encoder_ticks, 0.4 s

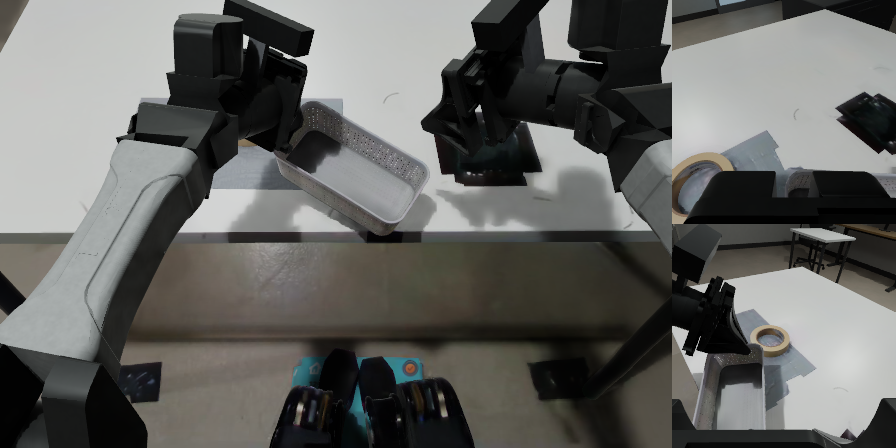R joints 9 114 118 -31 -37 -24, 528 -82 182, 61 70 -37, 77 -62 11, 50. L joints -11 124 119 -24 18 12, 583 88 113, 76 -47 -46, -54 -84 -5, 2. Camera 71 31 611, 58 1 -81, 0 -100 -1
2148,3348,3388,1697,1630,1777,50,1921,3454,3405,1770,2252,2190,2

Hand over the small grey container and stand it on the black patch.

2158,3392,3446,1670,1615,1767,50,1905,3470,3450,1769,2267,2199,0
